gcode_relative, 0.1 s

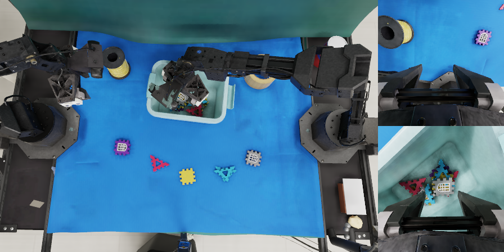R 113 29 67, -11 12 -99, 65 76 2, 60. L 93 298 174, 3 -18 -98, -99 -15 0, 60. Camera -158 20 819, 21 -2 -98, 1 -100 2

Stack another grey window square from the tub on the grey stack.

T1 G91 G1 X-0.2 Y0.0 Z-1.2 A0.0 B0.0 C0.1 S60.6
T2 G91 G1 X1.0 Y0.6 Z0.2 A0.0 B0.0 C0.0 S60.6
